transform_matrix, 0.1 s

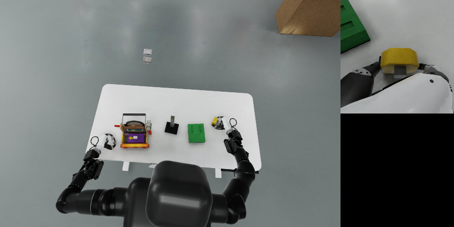R 530 -320 19, 36 65 -67, 88 -47 1, 55, tips -18 108 204, -17 184 218, -32 110 174, -53 115 167, -72 125 156. L 353 390 36, 29 -64 -71, 91 42 -1, 64, tips 29 100 189, 30 197 197, 39 126 148, 60 131 142, 82 134 135. Camera 37 5 1247, 41 0 -91, 4 -100 1
right matrix: 0.303 0.884 0.356 0.530 0.596 -0.467 0.654 -0.320 0.744 0.014 -0.668 0.019; gripper: 0.055; thumb: -0.018 0.108 0.204; index: -0.017 0.184 0.218; middle: -0.032 0.110 0.174; ring: -0.053 0.115 0.167; little: -0.072 0.125 0.156
left matrix: -0.302 0.908 0.290 0.353 0.643 0.419 -0.642 0.390 -0.704 -0.008 -0.710 0.036; gripper: 0.064; thumb: 0.029 0.100 0.189; index: 0.030 0.197 0.197; middle: 0.039 0.126 0.148; ring: 0.060 0.131 0.142; little: 0.082 0.134 0.135

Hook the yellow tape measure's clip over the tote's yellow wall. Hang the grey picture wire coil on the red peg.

right matrix: 0.293 0.888 0.355 0.530 0.599 -0.460 0.656 -0.319 0.745 0.021 -0.666 0.019; gripper: 0.011
left matrix: -0.304 0.907 0.293 0.353 0.642 0.421 -0.641 0.390 -0.705 -0.007 -0.710 0.036; gripper: 0.020
